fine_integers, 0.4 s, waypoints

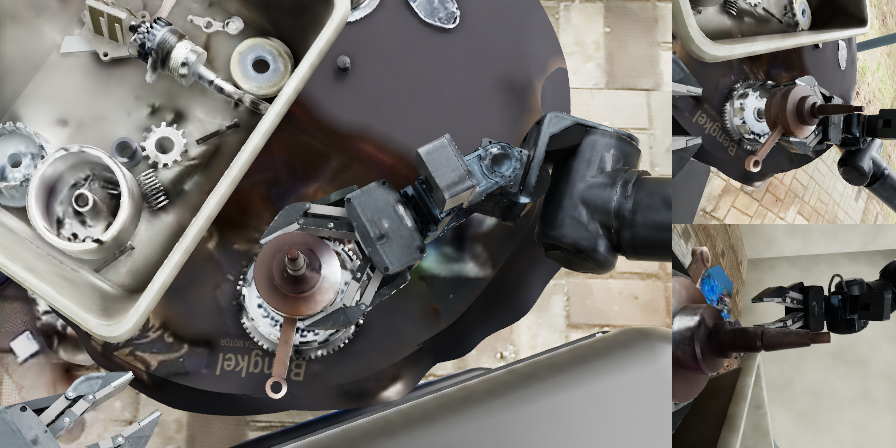R 263 34 89, -18 98 4, 98 18 -3, 74. L 201 184 132, 26 -72 -64, -94 -34 0, 32. Camera 157 22 797, 20 -7 -98, -31 -95 0
26251,3365,8876,-10686,-12352,-10666,7449,20054,18441,13231,20268,-14192,9468,3167

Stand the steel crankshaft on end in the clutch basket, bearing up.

26243,3471,8907,-10638,-12317,-10689,3352,20046,18437,13230,20264,-14192,9486,3194
